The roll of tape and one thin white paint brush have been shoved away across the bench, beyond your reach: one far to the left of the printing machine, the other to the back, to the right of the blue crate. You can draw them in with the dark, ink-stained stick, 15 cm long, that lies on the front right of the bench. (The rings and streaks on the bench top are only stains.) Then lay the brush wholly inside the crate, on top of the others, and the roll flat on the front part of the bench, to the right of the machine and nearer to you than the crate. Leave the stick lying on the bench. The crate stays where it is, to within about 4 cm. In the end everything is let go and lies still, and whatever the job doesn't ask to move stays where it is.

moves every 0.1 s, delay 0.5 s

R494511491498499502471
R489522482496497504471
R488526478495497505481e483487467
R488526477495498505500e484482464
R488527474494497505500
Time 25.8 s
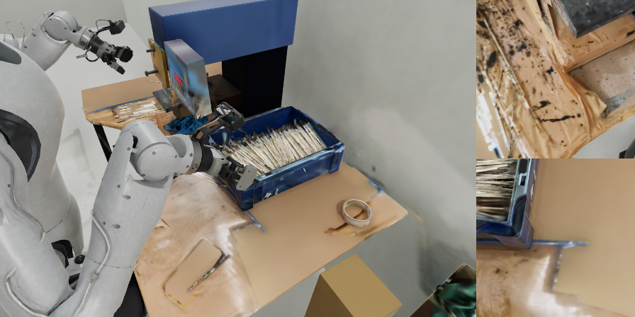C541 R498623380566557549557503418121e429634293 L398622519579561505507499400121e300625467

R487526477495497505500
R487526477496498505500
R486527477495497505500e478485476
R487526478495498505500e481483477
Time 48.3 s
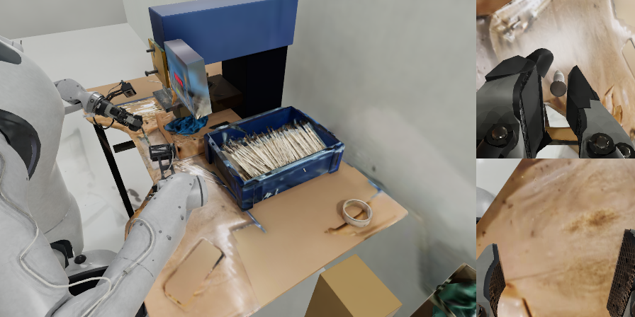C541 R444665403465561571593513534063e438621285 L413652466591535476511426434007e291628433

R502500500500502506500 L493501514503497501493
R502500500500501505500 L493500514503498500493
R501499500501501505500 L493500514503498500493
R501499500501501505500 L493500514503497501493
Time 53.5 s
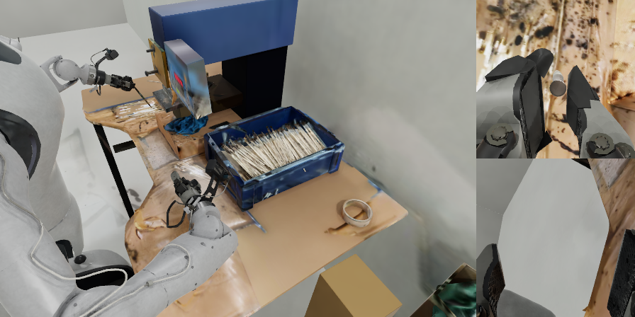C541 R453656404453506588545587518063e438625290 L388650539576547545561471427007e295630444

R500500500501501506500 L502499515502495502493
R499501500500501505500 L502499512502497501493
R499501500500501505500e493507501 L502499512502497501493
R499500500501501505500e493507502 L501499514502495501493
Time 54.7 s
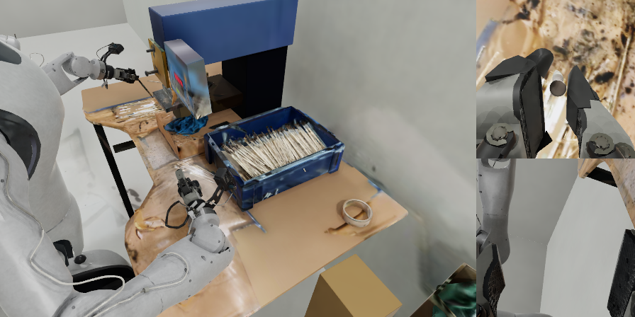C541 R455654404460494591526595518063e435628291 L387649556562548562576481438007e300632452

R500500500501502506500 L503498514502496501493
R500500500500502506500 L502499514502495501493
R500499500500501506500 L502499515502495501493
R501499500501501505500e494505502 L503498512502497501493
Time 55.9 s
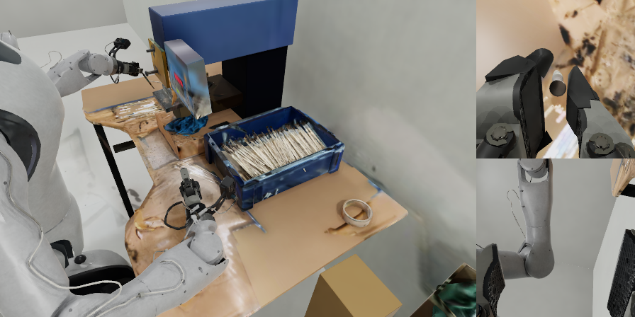C541 R457653404469483594504598519063e432631291 L387648574545545577588491454007e309633463

R500499500501501503500 L503498507501498500493
R500499500501501503500 L501499508502497501493
R499500500500501503500 L501499509502497501493
R500499501500501503500 L502499508
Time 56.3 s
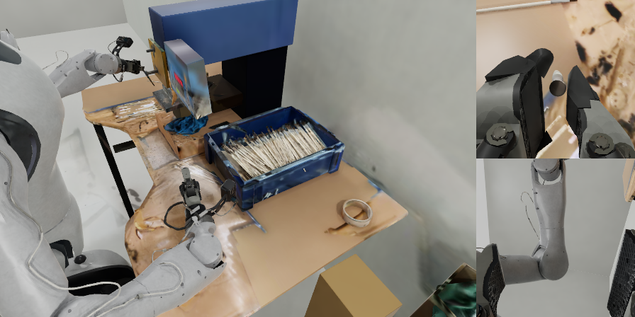C541 R458652404471480594498598520063e431631291 L387648579540544580591494458007e311633465

R500499500501500503500 L502499507501498500493
R500499500501501503500 L502498506501497501493
R500500500 L502498505
R499499500500500502500 L502498505501499500493
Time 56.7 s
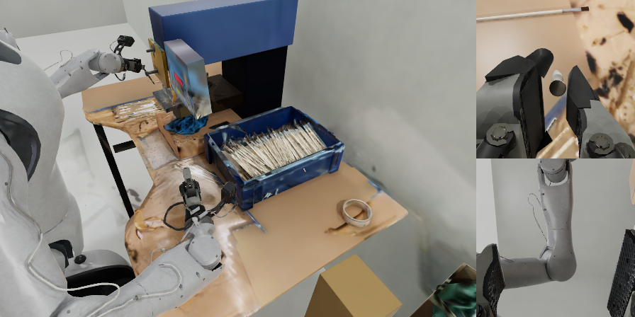C541 R458652404474479594494598520063e430632291 L387648583536543583592496462007e314632468

R500499500500500502500 L501500505501498500493
R500499500501500502500 L502500505
R500500500501501502500 L502499505501499500493
R500500500500501502500 L501498505501498501493
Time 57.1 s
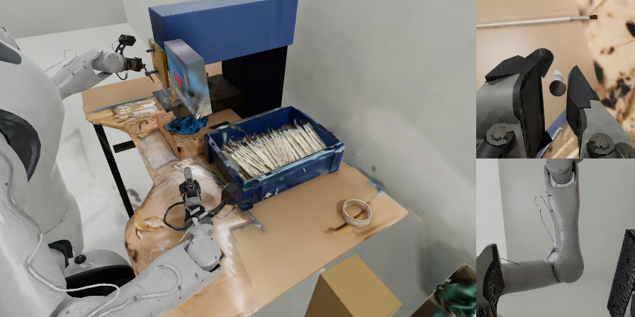C541 R459652404476477594491597521063e430632291 L387648585533543584593497465007e316632469

R499499500500500502500 L501499505
R500499500501500502500 L502499505501499500493
R500500500501501502500 L502499505501498500493
R500500500 L502499505
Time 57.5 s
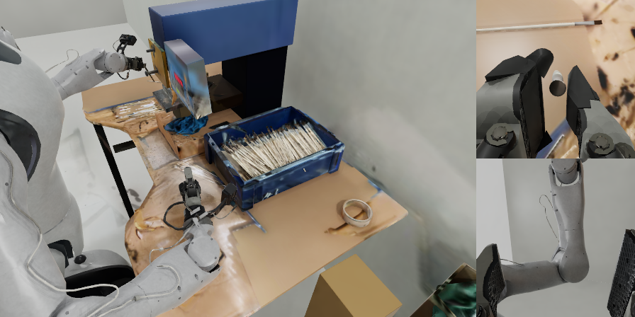C541 R459651404477477594488597521063e430632290 L387648587531542585594497466007e317632470

R499499500500500502500 L502499504501499501493
L501499502
L502499501
L501498500
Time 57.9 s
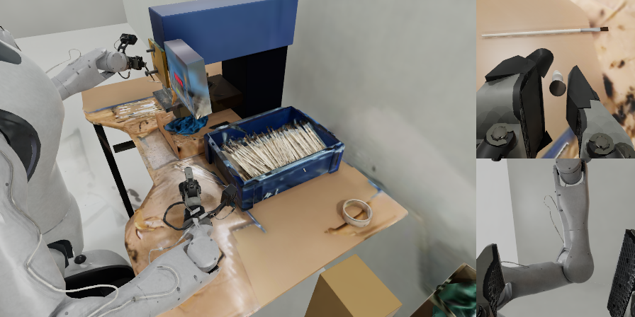C541 R459651404478476595485597522063e429632290 L387647590529541587595499469007e318632472

L501498500
L501498500
L501498500
hold
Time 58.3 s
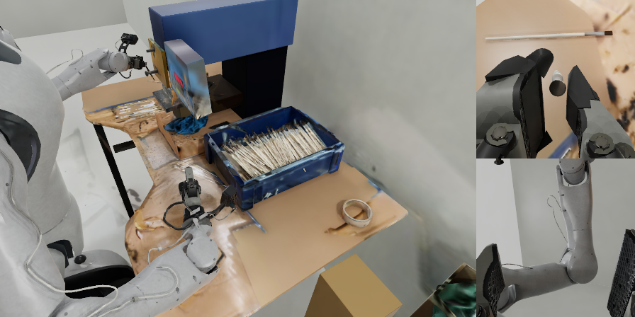C541 R459651404479475595484596522063e429632290 L387648590527541587595500470007e319632472

hold
L502499500
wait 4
L501501506
L502502512
L502502514
L502503514
L503503515
L503503515
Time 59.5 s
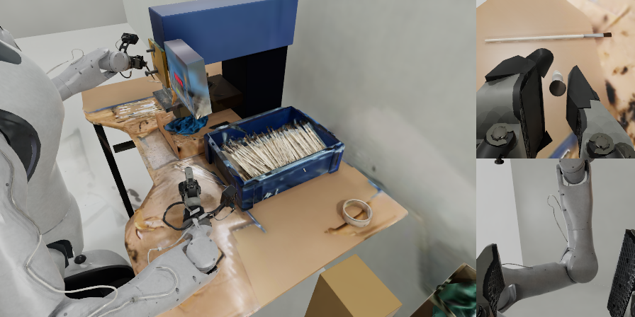C541 R459651404479475595484596522063e429632290 L387647591527541587595500470007e320631473

L503502514
L502502511
L502503511500499499493
L503503513
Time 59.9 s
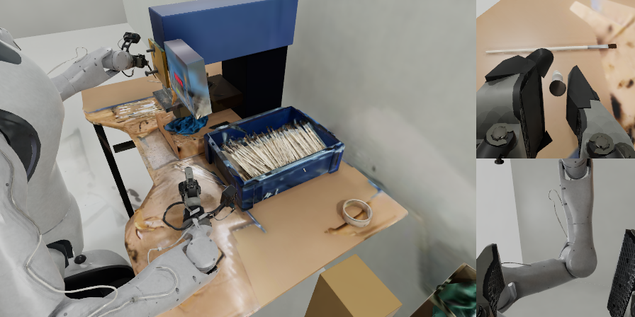C541 R459651404479475595484596522063e429632290 L388648596527541587595500470007e323630476

L504503514
L503502515
L502503515
L502503515
